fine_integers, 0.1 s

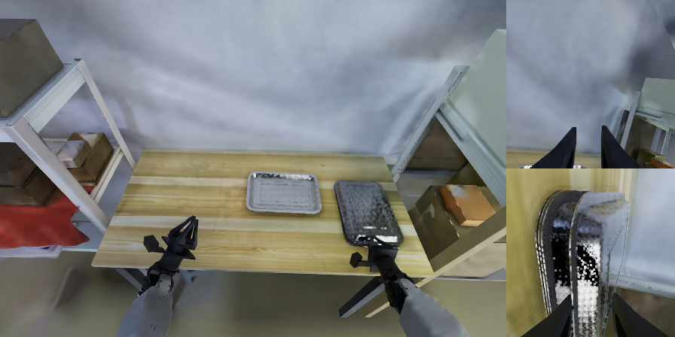R 549 -366 44, 93 -3 -37, 37 -1 93, 32. L 521 233 235, 68 -49 55, -71 -64 30, 19. Base. Camera 157 61 880, 66 0 -75, 0 -100 0
54864,-36551,4372,15059,14570,9872,3236,52113,23304,23541,11748,-1487,19431,1939,0,0,0

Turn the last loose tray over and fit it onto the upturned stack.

53557,-36379,4917,15046,14520,9908,3378,52115,23321,23546,11765,-1490,19430,1869,-5,-4,0
